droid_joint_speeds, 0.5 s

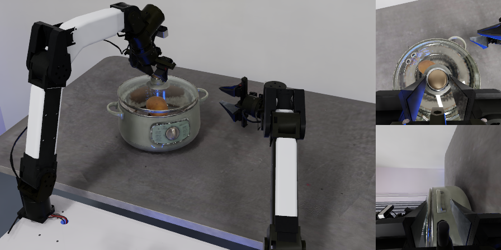R joints 18 144 99 44 -56 85, 542 18 122, 29 96 -4, 3 -5 -100, 45. L joints -15 107 104 -59 -1 -1, 444 183 201, 45 -11 -89, -25 -97 0, 46. Camera -674 -375 847, 77 32 -55, 38 -92 0

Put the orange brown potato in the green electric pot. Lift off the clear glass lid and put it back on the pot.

[0.00, 0.01, 0.00, 0.01, -0.01, 0.00, 0.50, 0.00, -0.01, -0.01, 0.01, 0.01, 0.00, 1.00]
